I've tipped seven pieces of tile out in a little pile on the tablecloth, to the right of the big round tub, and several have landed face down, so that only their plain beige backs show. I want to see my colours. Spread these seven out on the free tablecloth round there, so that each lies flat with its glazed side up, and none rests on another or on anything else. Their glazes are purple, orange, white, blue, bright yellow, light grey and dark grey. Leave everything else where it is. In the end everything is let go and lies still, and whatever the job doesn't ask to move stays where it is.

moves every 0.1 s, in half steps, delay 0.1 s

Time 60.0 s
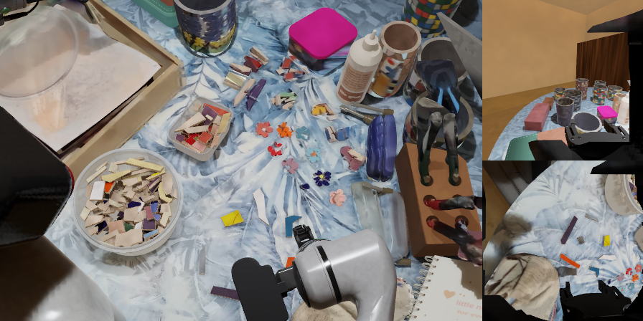C566 R523722309502596528476473593060e536639235 L450680414582527551553499415062e377672321

R504492495486580520500
R502496494486582516500
R502496494486582516500
R501494496487580512500
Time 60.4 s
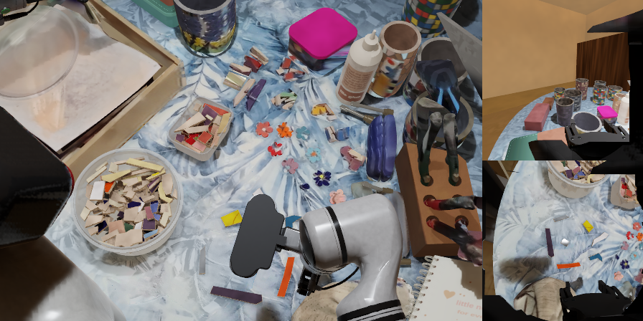C566 R524721307502599516539484591060e535641243 L450680414582527551553499415062e377672321

R502494494486580510500
R501496496485574507500
R503496497487570506500
R501496498490552503500
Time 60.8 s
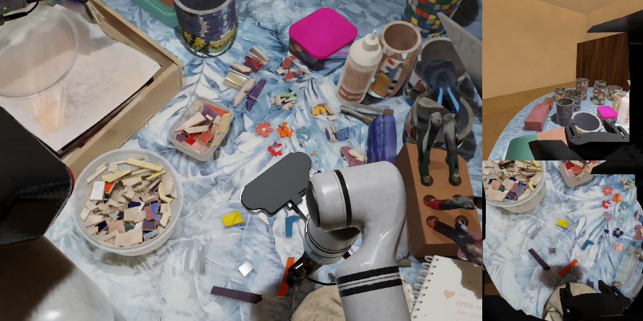C566 R524721306501600504584497555061e533644251 L450680414582527551553499415062e377672321

R503496499494538500500
R501498503496518499500
R503498503
hold
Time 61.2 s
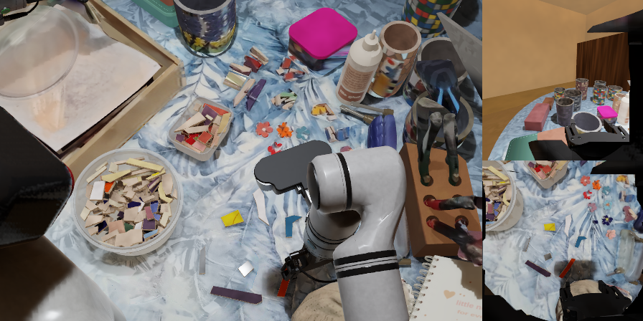C566 R524720305501600500594499535061e532645254 L450680414582527551553499415062e377672321

hold
hold
hold
hold
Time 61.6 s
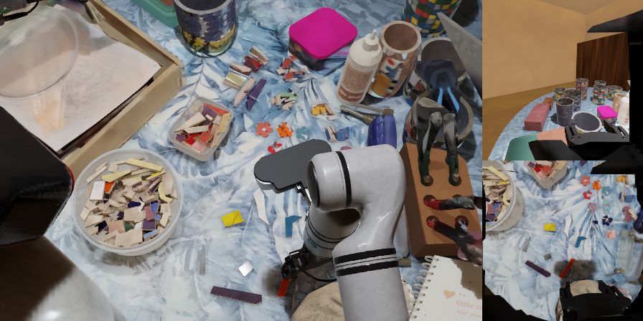C566 R524720305501600500594499535061e532645255 L450680414582527551553499415062e377672321

hold
hold
hold
hold
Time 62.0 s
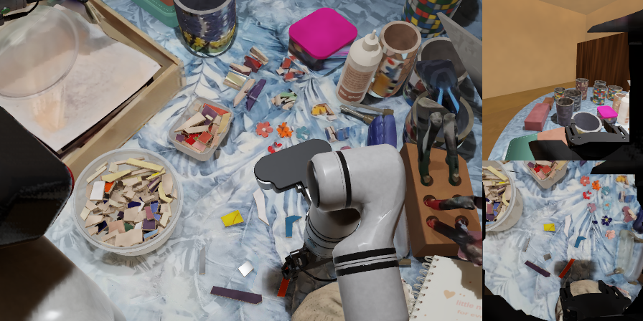C566 R525720305501600500594499535061e532645255 L450680414582527551553499415062e377672321

hold
hold
hold
hold
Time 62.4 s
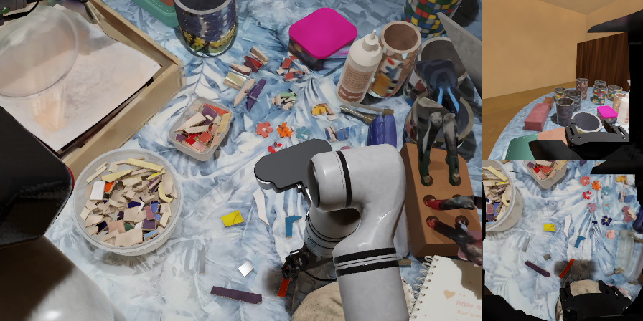C566 R525720306501600500594499535061e532645255 L450680414582527551553499415062e377672321

done
